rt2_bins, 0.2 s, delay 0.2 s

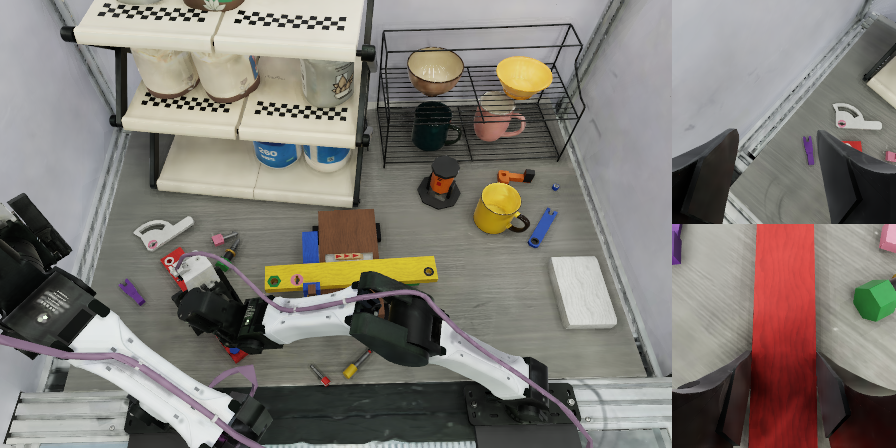R 213 290 20, 67 55 -50, 63 -78 -1, 50. L 159 475 354, 72 61 -32, 65 -76 0, 64. Camera -193 21 953, 53 0 -85, -2 -100 -1

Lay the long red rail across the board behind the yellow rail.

0 128 117 200 133 125 151 233 128 128 128 128 128 128 97
